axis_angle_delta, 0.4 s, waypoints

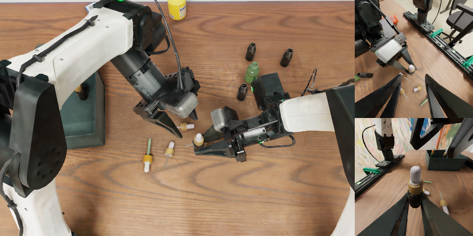R 244 -9 86, -22 94 -25, 97 23 -1, 22. L 258 22 167, -44 -59 -67, -81 58 2, 45. Camera 6 -4 711, 44 7 -90, 5 -100 -5

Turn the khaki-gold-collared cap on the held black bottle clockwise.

right position: -0.9 -0.9 -1.4; rotation: -0.01 0.07 -1.00 4.5; gripper: 1.0
left position: 0.1 -0.2 0.4; rotation: -0.98 0.09 0.19 1.3; gripper: 4.6
